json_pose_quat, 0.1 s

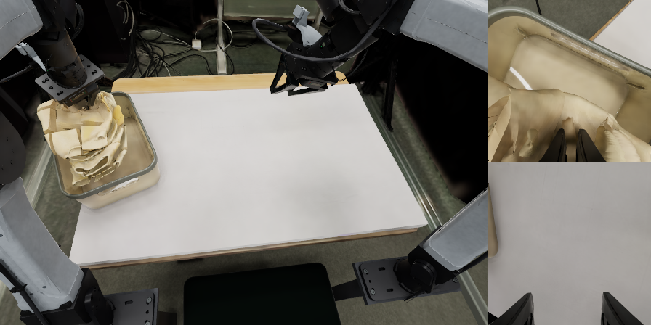R 359 -77 211, 26 45 -85, 22 -89 -40, 46. L 421 354 136, 18 16 -97, 73 -69 2, 10. Camera -31 75 563, 52 -11 -84, -12 -99 6
{"right": {"position": [0.359, -0.077, 0.211], "rotation": [0.222, -0.960, -0.081, -0.152], "gripper": 0.046}, "left": {"position": [0.421, 0.354, 0.136], "rotation": [0.038, -0.911, -0.395, -0.113], "gripper": 0.010}}

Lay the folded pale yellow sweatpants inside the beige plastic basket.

{"right": {"position": [0.367, -0.043, 0.207], "rotation": [0.260, -0.952, -0.087, -0.137], "gripper": 0.045}, "left": {"position": [0.421, 0.355, 0.111], "rotation": [0.036, -0.913, -0.396, -0.091], "gripper": 0.000}}
